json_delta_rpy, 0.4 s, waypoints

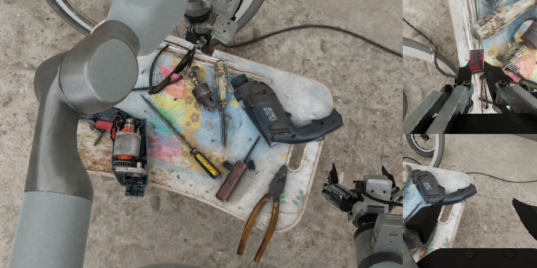R 421 -205 178, 81 14 -57, 17 -99 0, 92. L 647 152 58, -3 -11 -99, -97 23 0, 18. Camera 115 31 1223, 27 7 -96, 24 -97 0

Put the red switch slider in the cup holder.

{"left": {"position": {"x": -55.0, "y": 146.4, "z": 19.9}, "rotation": {"roll": -1.3, "pitch": 0.1, "yaw": 18.8}, "grip": 0.00}}
